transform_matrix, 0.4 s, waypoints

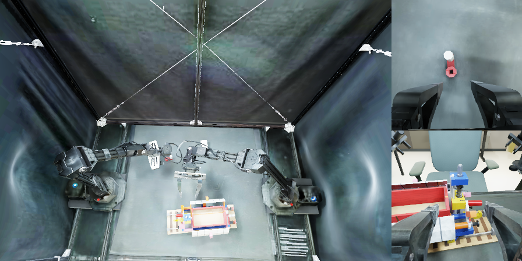R -45 28 181, -99 5 -13, 4 100 3, 62. L 179 187 54, 10 -36 -93, -98 -19 -4, 41. Camera -229 15 1235, 45 -1 -89, 2 -100 2
right matrix: -0.132 0.042 -0.990 -0.045 -0.027 0.999 0.046 0.028 0.991 0.033 -0.131 0.181; gripper: 0.062
left matrix: 0.160 -0.982 0.103 0.179 -0.914 -0.187 -0.359 0.187 0.372 -0.037 -0.928 0.054; gripper: 0.041

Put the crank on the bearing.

right matrix: -0.131 0.042 -0.991 -0.044 -0.026 0.999 0.045 0.028 0.991 0.032 -0.130 0.181
left matrix: 0.259 -0.960 0.106 0.195 -0.879 -0.280 -0.386 0.172 0.400 0.007 -0.916 0.053; gripper: 0.042
